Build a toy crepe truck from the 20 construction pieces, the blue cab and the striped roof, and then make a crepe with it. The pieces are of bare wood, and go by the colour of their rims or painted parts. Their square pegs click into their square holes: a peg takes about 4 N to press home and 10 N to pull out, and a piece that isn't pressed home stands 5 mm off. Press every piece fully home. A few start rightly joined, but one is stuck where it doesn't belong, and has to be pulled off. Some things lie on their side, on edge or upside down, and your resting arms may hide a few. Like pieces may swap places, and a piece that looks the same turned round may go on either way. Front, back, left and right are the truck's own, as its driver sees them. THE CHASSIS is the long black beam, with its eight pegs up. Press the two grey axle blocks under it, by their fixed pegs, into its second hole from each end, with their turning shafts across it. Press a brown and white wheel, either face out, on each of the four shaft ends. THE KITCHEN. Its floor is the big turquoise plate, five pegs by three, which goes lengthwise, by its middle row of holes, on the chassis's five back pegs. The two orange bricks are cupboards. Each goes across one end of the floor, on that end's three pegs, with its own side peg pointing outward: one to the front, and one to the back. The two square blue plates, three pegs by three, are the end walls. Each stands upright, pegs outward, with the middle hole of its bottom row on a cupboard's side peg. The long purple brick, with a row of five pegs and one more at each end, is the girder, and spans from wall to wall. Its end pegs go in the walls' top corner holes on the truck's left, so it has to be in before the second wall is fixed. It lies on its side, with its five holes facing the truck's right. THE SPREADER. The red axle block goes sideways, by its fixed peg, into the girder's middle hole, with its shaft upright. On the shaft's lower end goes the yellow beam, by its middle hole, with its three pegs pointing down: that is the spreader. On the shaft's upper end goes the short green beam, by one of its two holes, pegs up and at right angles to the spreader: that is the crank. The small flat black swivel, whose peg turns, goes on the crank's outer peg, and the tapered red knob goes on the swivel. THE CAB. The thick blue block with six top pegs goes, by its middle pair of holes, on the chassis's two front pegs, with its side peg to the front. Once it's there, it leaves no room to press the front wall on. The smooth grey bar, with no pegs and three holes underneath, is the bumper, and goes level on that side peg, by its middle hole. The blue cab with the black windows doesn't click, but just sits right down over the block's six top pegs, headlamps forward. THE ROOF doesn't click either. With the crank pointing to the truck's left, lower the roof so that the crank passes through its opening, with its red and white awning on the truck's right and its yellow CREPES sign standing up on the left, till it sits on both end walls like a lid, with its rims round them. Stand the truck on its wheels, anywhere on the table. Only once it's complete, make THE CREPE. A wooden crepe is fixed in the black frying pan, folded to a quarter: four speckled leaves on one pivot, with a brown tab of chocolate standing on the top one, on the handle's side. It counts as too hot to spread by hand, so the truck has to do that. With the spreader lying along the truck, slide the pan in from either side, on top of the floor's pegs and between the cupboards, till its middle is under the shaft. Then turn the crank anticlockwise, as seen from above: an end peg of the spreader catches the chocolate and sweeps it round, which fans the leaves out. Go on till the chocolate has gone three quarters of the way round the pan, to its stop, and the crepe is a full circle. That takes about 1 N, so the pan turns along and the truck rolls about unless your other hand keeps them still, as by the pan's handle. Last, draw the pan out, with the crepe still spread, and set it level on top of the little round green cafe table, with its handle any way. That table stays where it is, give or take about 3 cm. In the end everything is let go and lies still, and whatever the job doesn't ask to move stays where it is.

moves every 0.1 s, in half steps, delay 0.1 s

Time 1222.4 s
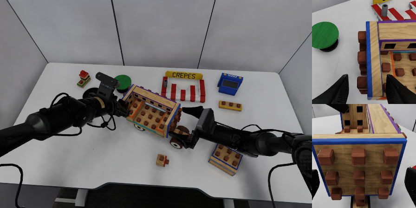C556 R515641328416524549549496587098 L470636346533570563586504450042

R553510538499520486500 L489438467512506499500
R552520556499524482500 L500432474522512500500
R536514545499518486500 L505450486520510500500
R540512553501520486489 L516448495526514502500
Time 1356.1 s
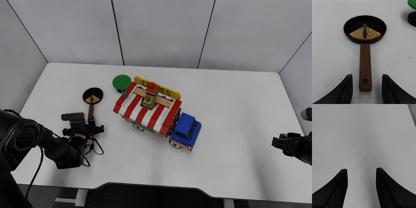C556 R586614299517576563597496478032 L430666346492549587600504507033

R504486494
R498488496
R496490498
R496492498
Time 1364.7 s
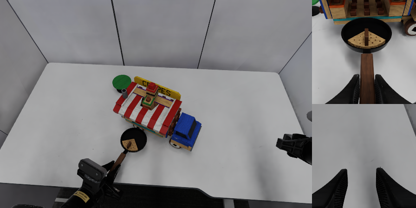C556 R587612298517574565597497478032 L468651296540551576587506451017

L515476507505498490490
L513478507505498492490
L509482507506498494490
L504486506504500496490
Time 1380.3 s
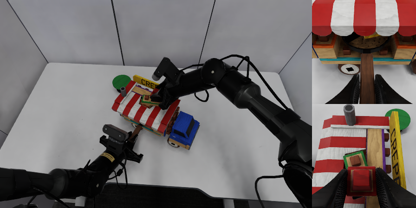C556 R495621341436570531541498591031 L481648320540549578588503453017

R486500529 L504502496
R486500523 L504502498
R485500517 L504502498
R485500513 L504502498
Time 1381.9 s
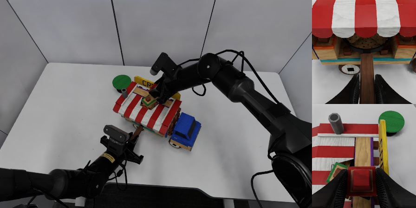C556 R494621345437571532543497590031 L482648319541549577587504451017

R504500498
R504500498
hold
hold
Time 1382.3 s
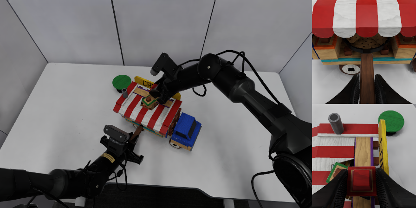C556 R495621345437571532543497590031 L482648319541549577587504451017

hold
hold
hold
hold
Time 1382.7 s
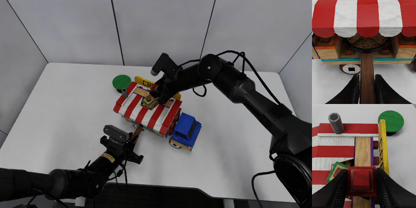C556 R495621345437571532543497590031 L482648319541549577587504451017

hold
R500500500500500500518
R500500500500500500518
R500500500500500500515
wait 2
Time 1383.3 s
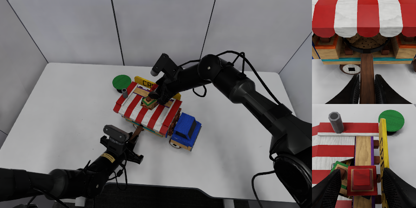C556 R495621345437571532543497590047 L482648319541549577587504451017

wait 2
R506492498 L497498490
R512484495 L493498481
R521476490 L486498469
R529472486 L479498461
R539470481498504500500 L475496456
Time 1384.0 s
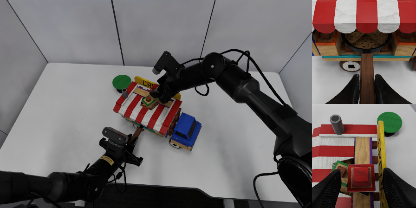C556 R497618344437570533543497590047 L481648317541549577588503452017

R546468476498506500500 L472496452
R562474469496516498500 L472496452
R574480464496524498500 L470496452
R558490474496522496500 L477496466
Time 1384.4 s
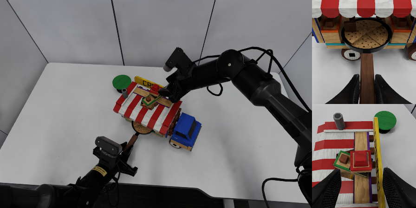C556 R504612340438570536548497588047 L477648310541549577588503452017

R560498475498526496500 L478496470
R568504475500532498500 L480496471
R568506475500532498500 L480496471
R574504472500534498500 L478496472
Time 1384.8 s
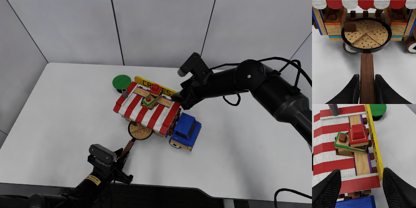C556 R514611334444571542559498581047 L474648305541549577588503452017

R576502470500536498500 L478496470
R572504473500534498500 L478496474
R574502472500536498500 L472498474502496502490
R580502472500538498500 L464498473502494502490
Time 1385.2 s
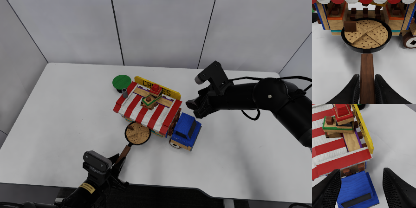C556 R526611328453572551573499569047 L472647300541549577588503452017

R572502475500534498500 L462498475502494502490
R574502474502534500500 L450498502500484502490
R578504470502536500500 L442500526500476504490
R570504475502534500500 L446500534500476504490
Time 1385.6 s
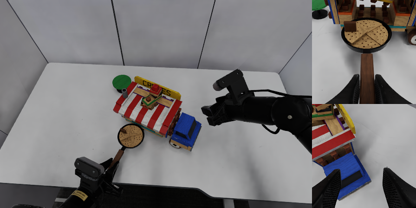C556 R537611323463573558584499554047 L466647298535549580591503458017

R572502473500536498500 L445500536500474504490
R578500472500536498500 L446500534500474504490
R574500472500534498500 L452500530500478504490
R576504468498534498500 L448498530500478502490
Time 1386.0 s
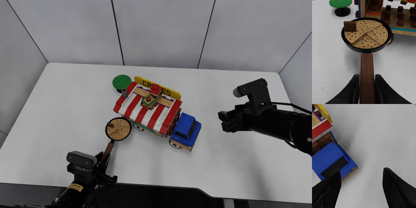C556 R549611318475572565593499537047 L458647303522550584596504472017

R577508462498536496500 L446496532500476502490
R570510467496532496500 L452498526498478502490
R574508466496532496500 L454496528498476498490
R580508464496534498500 L458494533499474492490
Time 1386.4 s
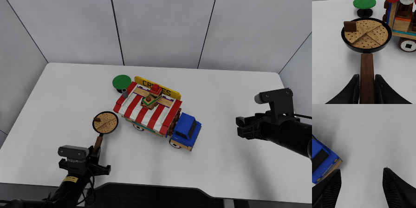C556 R561611312488572568598499519047 L449646309509550586599506486017

R572506467496532498500 L466492533499476490490
R574508464496534498500 L493480543504482478490
R577508462496536498500 L518470553509488465490
R558508472496526496500 L525474540510494471490
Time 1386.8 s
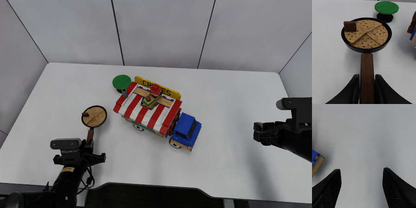C556 R572611307500573569600499501047 L443644315499549587600499502017

R544506477496520496500 L533470542512502475490
R539506479496516498500 L538466547514504477490
R539506479496516498500 L540464553514506477490
R533508480496516498500 L542458557516508477490
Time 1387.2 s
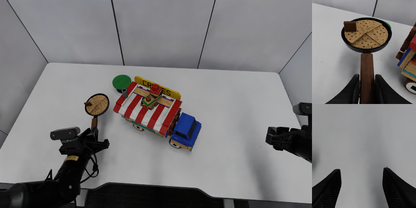C556 R580611303509573567599498489047 L447639323503542591598483504017

R527506480498514498500 L541456561516510479490
R523506484498512500500 L536462553515510483490
R523506484496510498500 L536460555513512485490
R521506486496510498500 L535460560513514487490
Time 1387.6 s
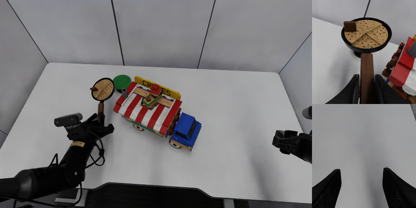C556 R584611300514573567598498482047 L452632333510533594596471500017

R517508487496508498500 L533460560515514489490
R511506491498506500500 L537462563516520493490
R510506495 L539464567516524499490
R506506498 L537468563514526501490
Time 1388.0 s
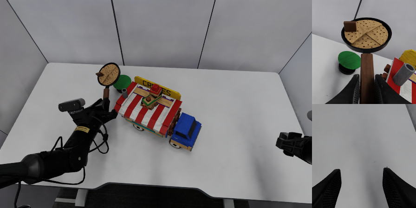C556 R586611299516573566598498479047 L456625343518524595594466491017

R504504498 L533474568513530507490
R504504498 L527480572511532511490
R504504498 L512496577507534519490
R502504498 L500508578504534524490
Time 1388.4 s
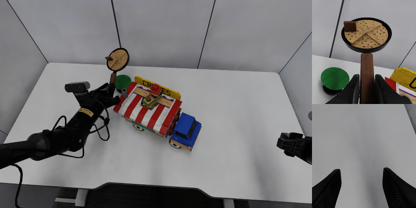C556 R587612298517574566598498478047 L461621356531518593592470475017

L479526570498528528490
L464536561494524529490
L461536547492518527490
L453542538490516527490
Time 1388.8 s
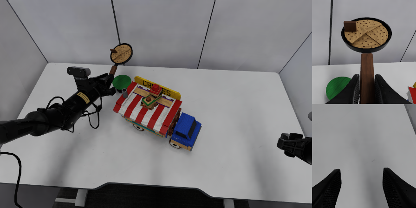C556 R587612298517574565597498478047 L458625368542524588591483462017

L448548532488514527490
L444550528488512527490
L461566513486514529490
L478572502486516529490
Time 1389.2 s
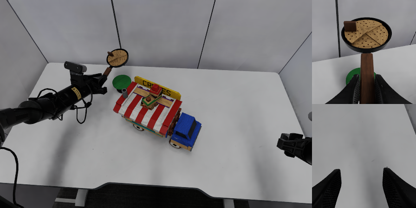C556 R587612298517574565597498478047 L450633374544535583589494455017

L492556495490512521490
L499550492491510517490
L502542494495508512490
L502540494495508510490
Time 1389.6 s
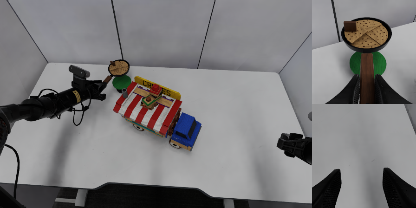C556 R587612298517574565597498478047 L449643373546545577586500449017

L502538494497506508490
L502530496498504506490
L500522498
L500518498
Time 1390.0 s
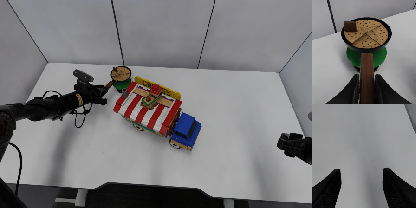C556 R587612298517574565597498478047 L449650372546549574584503446017

L502516496
L502516496500500500490
L502518494
L500514496
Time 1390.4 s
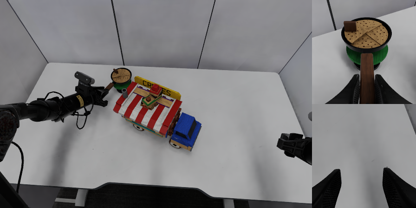C556 R587612298517574565597498478047 L449652373546549574584504446017

L500510496
L502504496
L502502496
L502500494
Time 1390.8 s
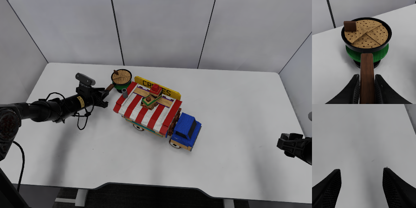C556 R587612298517574565597498478047 L449654373546549574584504446017

L502500494
L502500496
hold
hold
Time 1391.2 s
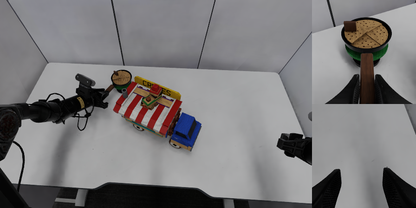C556 R587612298517574565597498478047 L449654372546549574584503446017

hold
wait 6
L502504498
L502510496502498498490
L504514494504498498490
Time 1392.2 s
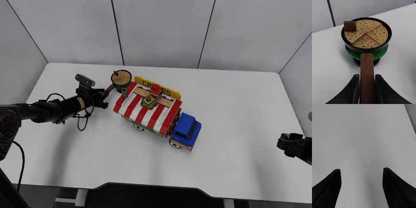C556 R587612298517574565597498478047 L449654372546549574584503446017

L506514494
L506520496
L508526497
L508528497
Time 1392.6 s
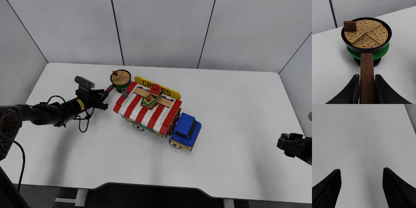C556 R587612298517574565597498478047 L448655371545546576585504448017

L508522497
L508516495
L508512495
L508512495
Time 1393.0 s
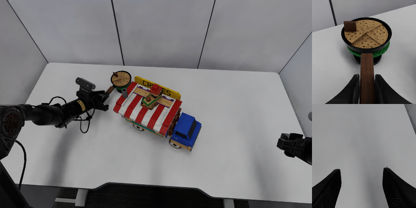C556 R587612298517574565597498478047 L449657371545547576585504448017

L506512498
L506512498
L506510498
L504506498
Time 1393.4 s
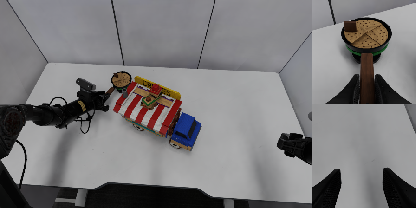C556 R587612298517574565597498478047 L449658371545547576585503447017

hold
hold
hold
hold
L500500500500500500516
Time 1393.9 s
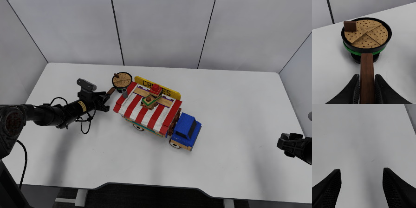C556 R587612298517574565597498478047 L449658371546547576585503447017

L500500500500500500516
L500500500500500500513
hold
hold
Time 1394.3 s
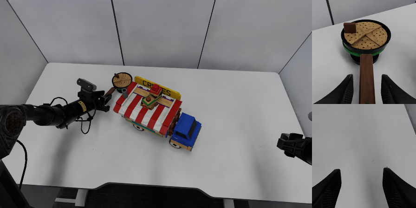C556 R587612298517574565597498478047 L450658371546546576585503447031

hold
L493498492
L489494487
L484486477
L480476471
L473466464
L469462458
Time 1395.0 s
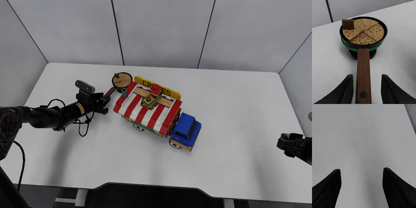C556 R587612298517574565597498478047 L448657367546548575584503446031

L464454451
L462448447
L464446449500500498500
L468450450
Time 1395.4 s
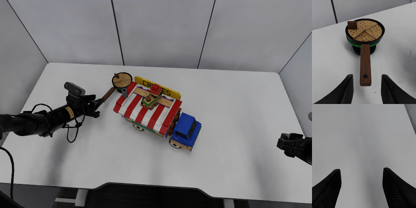C556 R587612298517574565597498478047 L443650360546547575584504446031

L473460458
L477468464
L480474469498498498500
L482476473
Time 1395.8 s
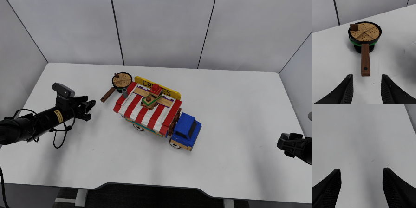C556 R587612298517574565597498478047 L439643353546547575584503446031

L489484483
L493492490
L494494494
L494496496
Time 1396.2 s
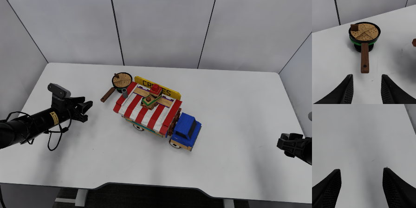C556 R587612298517574565597498478047 L438641351546547575584502446031

L494496496
L496496496
L496496496
L498498498
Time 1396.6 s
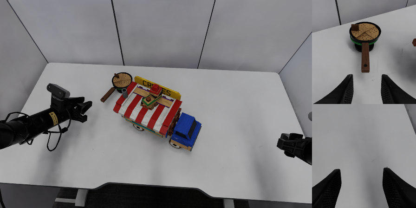C556 R587612298517574565597498478047 L438641351546547575585502447031

hold
hold
hold
hold
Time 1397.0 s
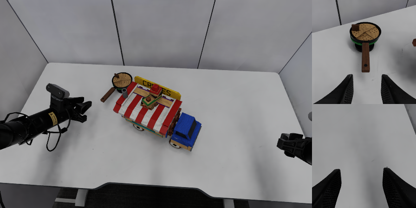C556 R587612298517574565597498478047 L437641351546547575585502447031

hold
hold
hold
hold
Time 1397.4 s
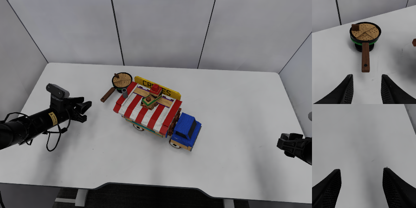C556 R587612298517574565597498478047 L437641351546547575585502447031

hold
hold
hold
hold
